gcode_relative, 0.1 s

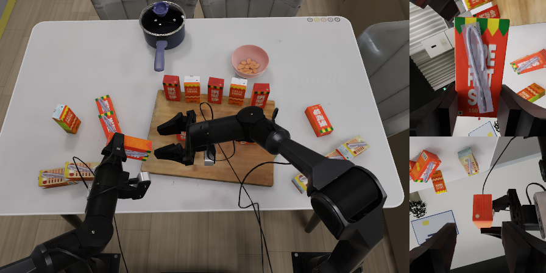R 285 104 216, -6 96 -29, -97 2 26, 55. L 273 212 225, 96 2 -27, -25 44 -86, 42. Camera -9 -1 863, 43 0 -90, -1 -100 0

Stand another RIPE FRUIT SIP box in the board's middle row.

T1 G91 G1 X-3.8 Y8.2 Z-0.8 A0.2 B-0.2 C1.2 S53.5
T2 G91 G1 X0.0 Y0.0 Z0.0 A0.0 B0.0 C0.0 S35.2
